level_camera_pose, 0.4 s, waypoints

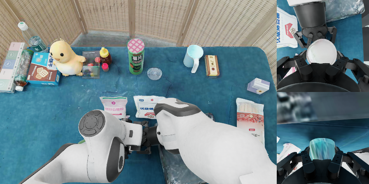R -27 846 101, -80 60 -6, 7 0 -100, 59. L -32 765 88, 24 97 -1, -9 1 -100, 79. Camera 872, 0 93 36, 100 0 0
R493712275420560494507500400059 L492691272524597499491501400079

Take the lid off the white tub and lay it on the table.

R494712275420560494507500400085 L492693259523597492464500407039
